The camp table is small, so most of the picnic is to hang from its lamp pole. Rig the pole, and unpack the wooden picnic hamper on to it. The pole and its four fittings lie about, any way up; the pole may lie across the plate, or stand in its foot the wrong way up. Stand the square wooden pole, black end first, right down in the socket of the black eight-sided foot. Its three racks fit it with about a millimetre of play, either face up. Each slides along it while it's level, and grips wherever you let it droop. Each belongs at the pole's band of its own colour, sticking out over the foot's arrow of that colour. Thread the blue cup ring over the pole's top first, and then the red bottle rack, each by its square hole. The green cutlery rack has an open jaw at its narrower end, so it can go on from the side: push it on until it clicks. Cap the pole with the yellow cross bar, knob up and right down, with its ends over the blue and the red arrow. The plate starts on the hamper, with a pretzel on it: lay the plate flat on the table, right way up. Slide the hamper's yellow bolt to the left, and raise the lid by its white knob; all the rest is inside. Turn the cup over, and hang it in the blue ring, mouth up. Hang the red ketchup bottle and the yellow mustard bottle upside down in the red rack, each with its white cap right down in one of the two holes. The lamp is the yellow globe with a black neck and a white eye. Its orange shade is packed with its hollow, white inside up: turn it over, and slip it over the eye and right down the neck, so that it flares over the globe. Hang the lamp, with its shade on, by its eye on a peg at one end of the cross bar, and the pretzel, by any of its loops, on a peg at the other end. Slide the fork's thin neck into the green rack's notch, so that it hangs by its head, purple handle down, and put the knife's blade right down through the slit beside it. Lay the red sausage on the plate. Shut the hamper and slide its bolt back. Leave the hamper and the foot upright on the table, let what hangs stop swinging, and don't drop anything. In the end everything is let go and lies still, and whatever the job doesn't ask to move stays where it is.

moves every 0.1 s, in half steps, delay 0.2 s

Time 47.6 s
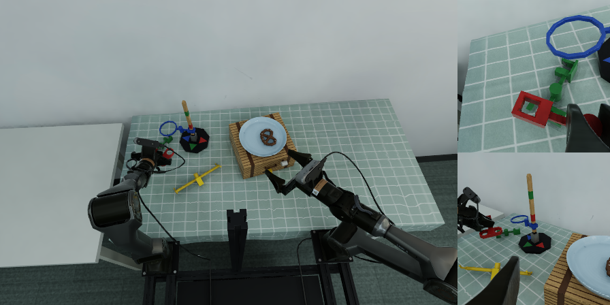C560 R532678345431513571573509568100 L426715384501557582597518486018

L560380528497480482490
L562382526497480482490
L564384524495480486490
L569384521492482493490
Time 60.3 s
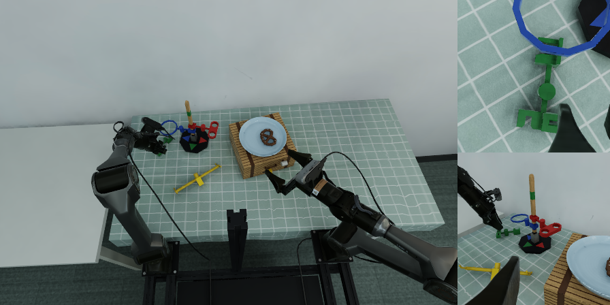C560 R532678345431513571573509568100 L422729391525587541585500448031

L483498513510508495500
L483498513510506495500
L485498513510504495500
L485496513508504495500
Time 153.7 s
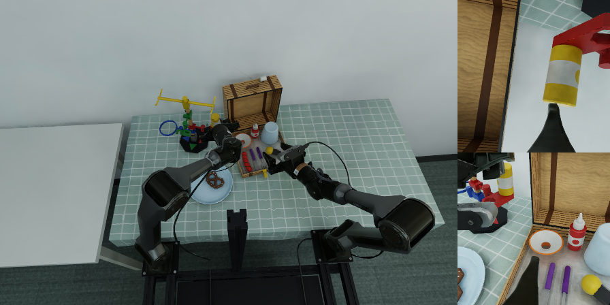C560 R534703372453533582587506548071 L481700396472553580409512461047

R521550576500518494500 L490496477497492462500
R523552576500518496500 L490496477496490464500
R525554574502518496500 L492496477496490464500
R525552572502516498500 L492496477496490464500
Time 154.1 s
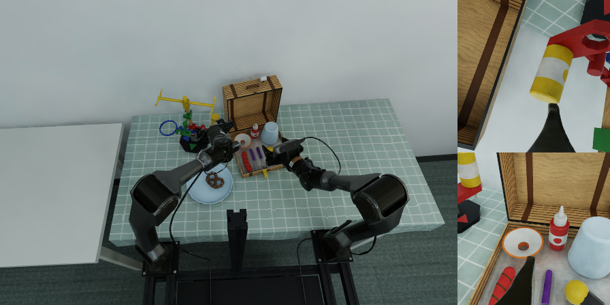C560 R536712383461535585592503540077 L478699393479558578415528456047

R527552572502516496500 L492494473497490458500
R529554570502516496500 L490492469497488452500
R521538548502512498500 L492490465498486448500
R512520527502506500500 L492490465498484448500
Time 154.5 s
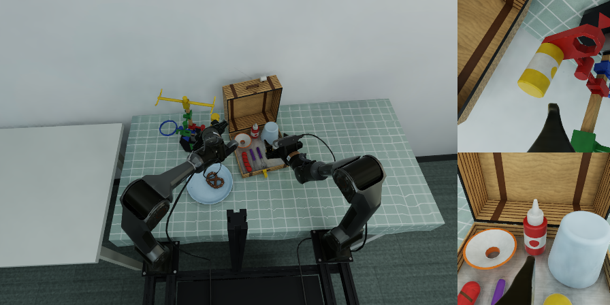C560 R540721394470535588595501532077 L476698389486563576425543450047

R505506512 L492490465498484448500
R503504508 L492490465498484446500
R504504506 L494488466498484446500
R504504504 L496488466498482446500
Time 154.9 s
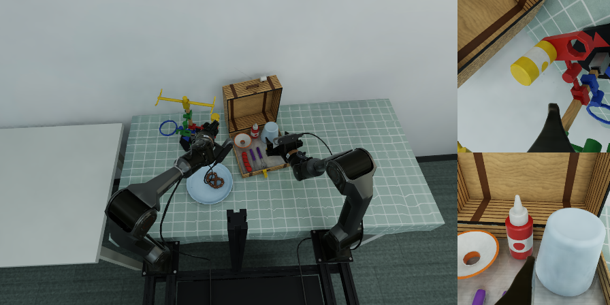C560 R542723397472535590595500530077 L473697384496566575444560443047

R502504504 L496486468498482446500
L496486468498482446500
L496484468500482446500
L498482468500482446500
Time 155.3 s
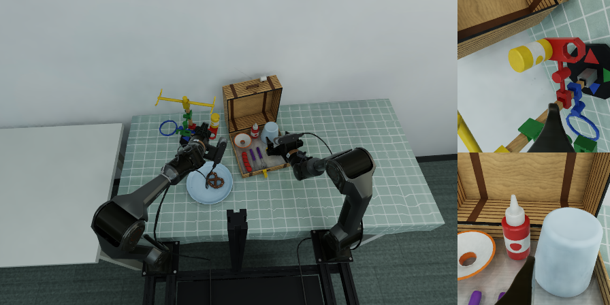C560 R542724398473535590596500529077 L471695379506567574468572438047

L498482470500482446500
L498480472500482446500
L498480472502480446500
L498478472502480446500
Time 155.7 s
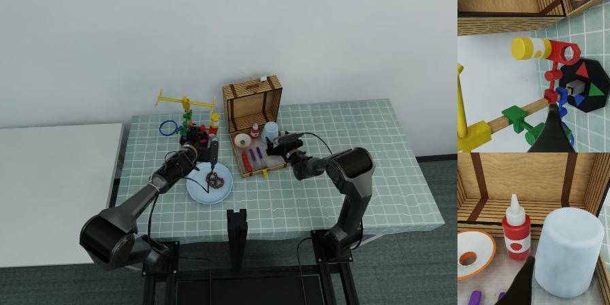C560 R542724398472535590596500530077 L469693373515564575494576436047

L496478474502480446500
L496476474502480446500
L496476474504480444500
L494474474504480444500
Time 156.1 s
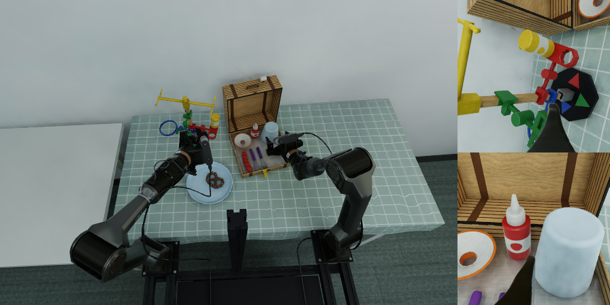C560 R542724398472535590596500529077 L467691369523559578522575437047

L492474475504480446500
L492472477504482446500
L490472477506480446500
L487472479506480446500
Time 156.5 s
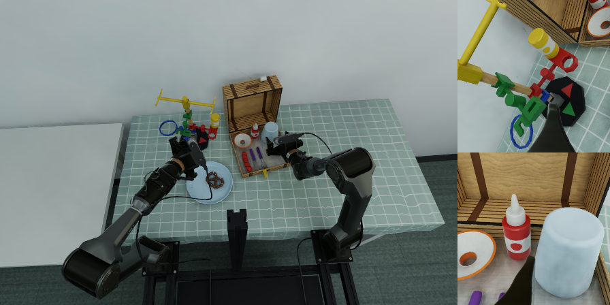C560 R542724398472535590596500529077 L465688364528551581548566442047

L485472479508480446500
L485472479508480444500
L483472481508480444500
L479472481508480446500
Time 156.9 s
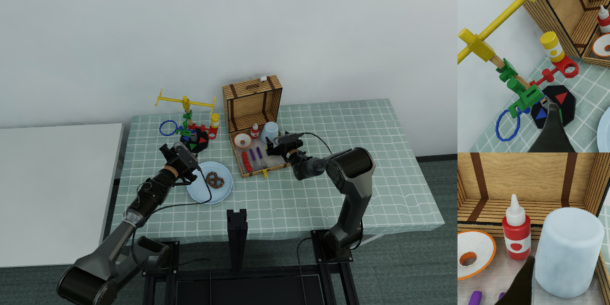C560 R542724398472535590596500529077 L462686360531542586569552450047

L477470482510480447500
L475472482510482447500
L483476489509488460500
L485478491508488466500
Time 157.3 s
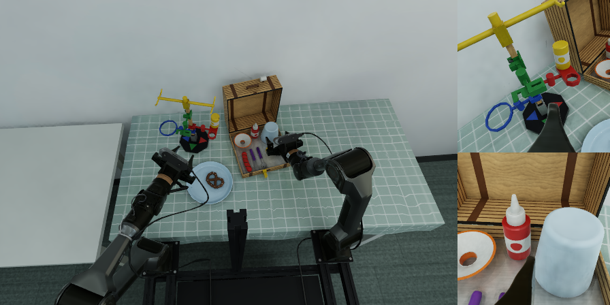C560 R542724398472535590596500529077 L458684357530531590586533461047

L485478491508490470500
L485480491508490472500
L487482491508492474500
L486482493508492474500
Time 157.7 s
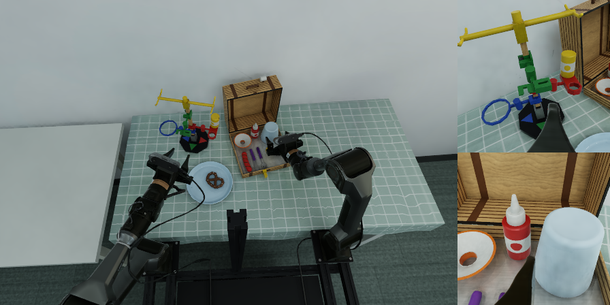C560 R542724398472535590596500529077 L455682355528524593592520467047

L486482493508492474500
L486482493508492474500
L490484493507494480500
L494486496507496486500
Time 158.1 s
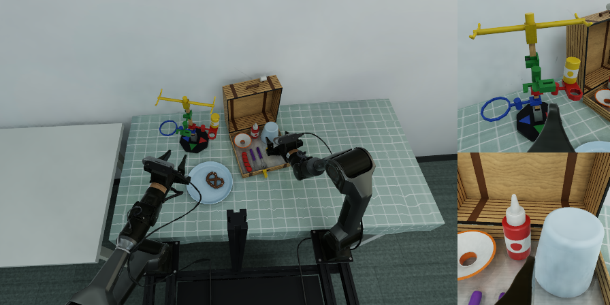C560 R542724398472535590596500529077 L453681354526519595596510472047

L498486500505498492500
L498488500504498494500
L498488500504500494500
L500488500504500494500
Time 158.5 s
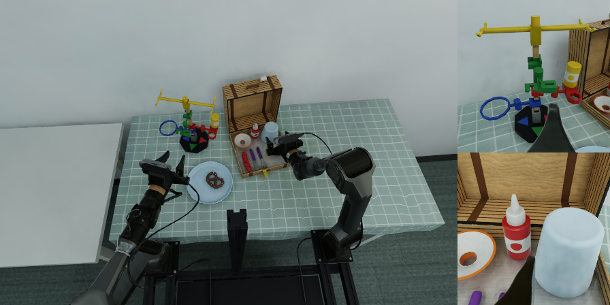C560 R542724398472535590596500529077 L452681353525517595596506474047

L500490500
L500492500
L500496500
hold
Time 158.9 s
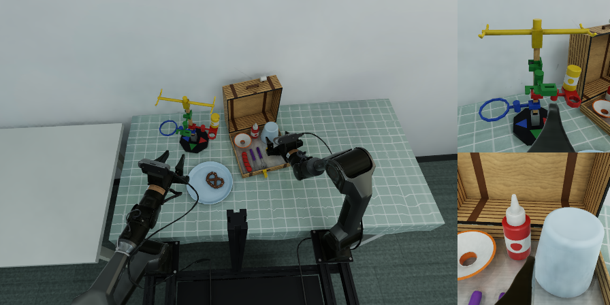C560 R542724398472535590596500529077 L452680354525516596597504474047

hold
hold
hold
hold
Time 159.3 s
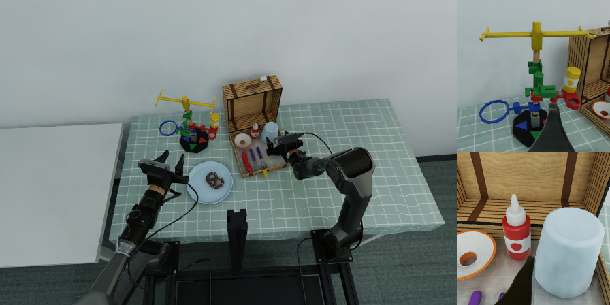C560 R542724398472535590596500529077 L452679353525515596596504474047

hold
hold
hold
R493502518
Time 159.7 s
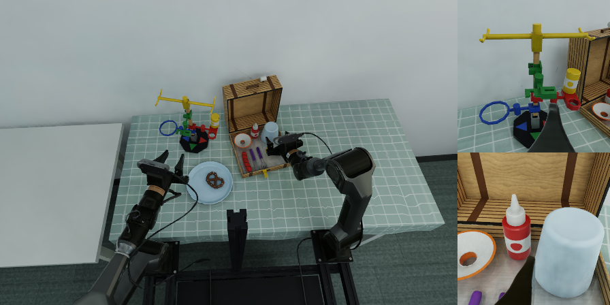C560 R542724398472535590596500529077 L452679353525514596596504474047

R486506533
R486506531
R488512527
R492516526
R492516524
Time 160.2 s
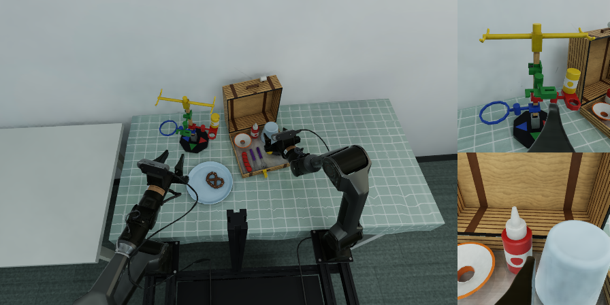C560 R540724403472533590596501529077 L452679353525514596596504474047

R495514518
R495512514
R495512514
R495512514
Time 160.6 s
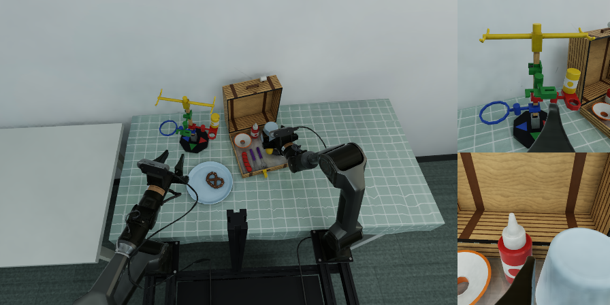C560 R539725407472533590596501529077 L452679353525514596596504474047

R495512514
R495512512
R497510508
R498510502
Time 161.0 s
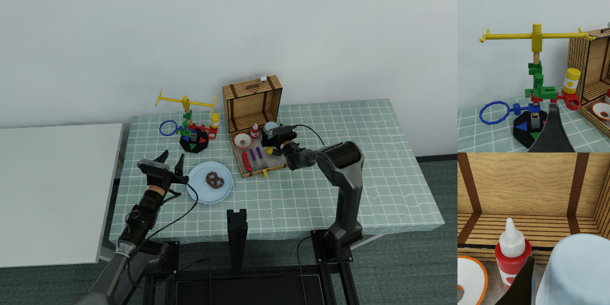C560 R538726410472533590596501529077 L452679353525514596596504474047

R500508498
R500508498
R500506498
R500506498
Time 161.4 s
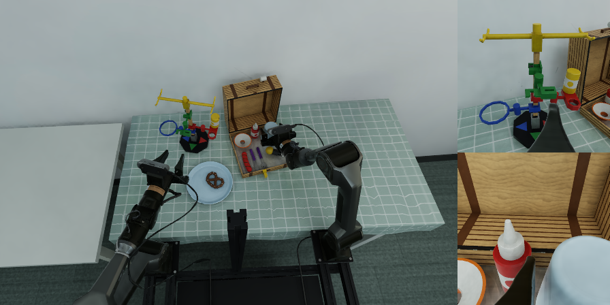C560 R538727410472533590596501529077 L452679353525514596596504474047

R500504498
hold
hold
hold
hold
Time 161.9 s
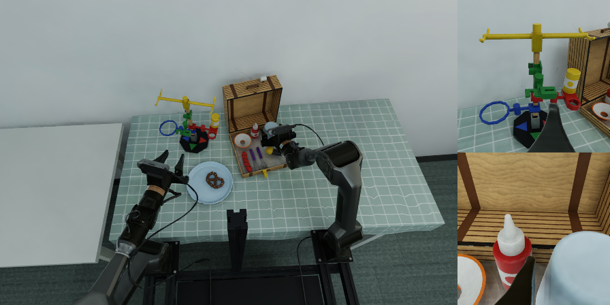C560 R538727410472535590596501529077 L452679353525514596596504474047

hold
R500498500502500500460
R500498500502500500460
R498498500502500500460
R498498500502500500460
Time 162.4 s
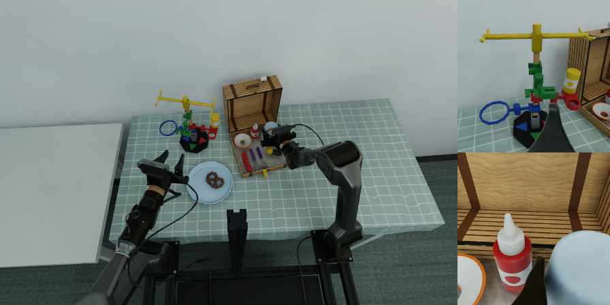C560 R538727410472535590596501529061 L452679353525514596596504474047

R498500500502500500460
R500498500502500500460
hold
hold
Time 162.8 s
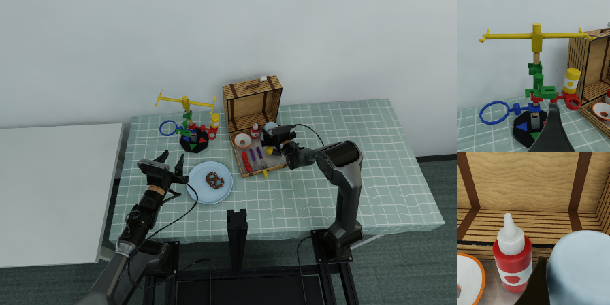C560 R538727410472535590596501529061 L452679353525514596596504474047

hold
hold
hold
hold
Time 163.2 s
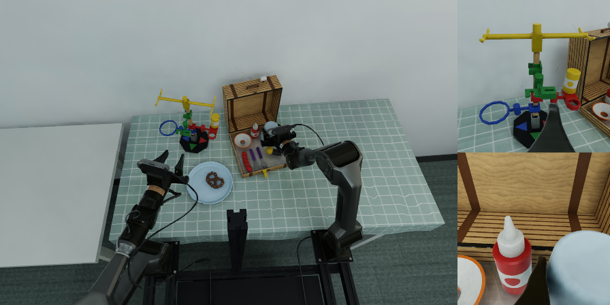C560 R538727410472534590596501529061 L452679353525514596596504474047

R500476498 L503488510501498490500
R500448498 L507478519503498480500
R503428492498502506490 L512462533506498466512
R505420488495506512490 L515452543507498456512
R505432482490510523490 L517446547507500450518
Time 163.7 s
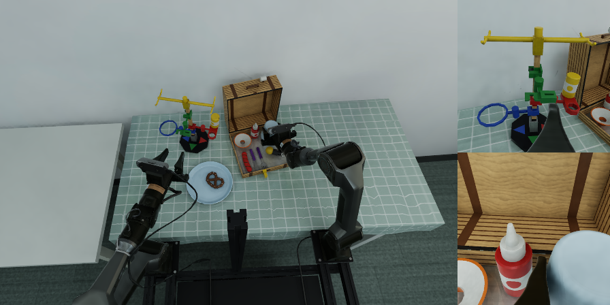C560 R538722409472534590595500530061 L452676355525511596597498475053

R508448474486512531490 L519446547508500446512
R508456466483514541490 L519450547506502446518
R507458462481516545490 L517454547506502446513
R501456462481516549490 L517456547506504446516
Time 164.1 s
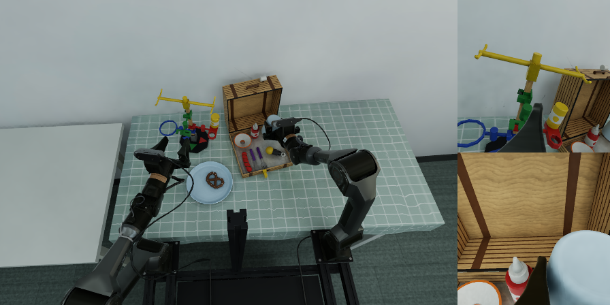C560 R539712407473534590596514524061 L455668363526500597593473475077

R495454462483514549490 L517458547508506446510
R487452461483512551490 L517460547508508446505
R480450463483510551490 L517462545506508446500
R472448464484508553490 L515466539505508452500
